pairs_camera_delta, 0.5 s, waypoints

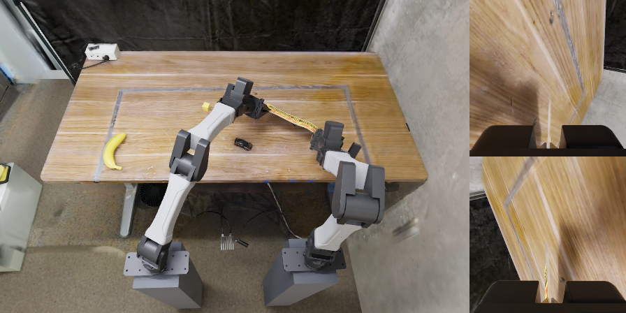R 301 -90 1080, 24 -32 92, -35 85 39, 2. L 134 -183 1128, 53 -15 83, 35 -85 -38, 2. Camera 965, 2 -52 -85

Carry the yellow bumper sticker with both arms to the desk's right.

R: position x=-7 y=+49 z=+37 rotation rx=-2.5 ry=+0.1 rz=+0.6 grip=-2 | L: position x=-6 y=+45 z=+41 rotation rx=-1.7 ry=+0.6 rz=+0.4 grip=-2
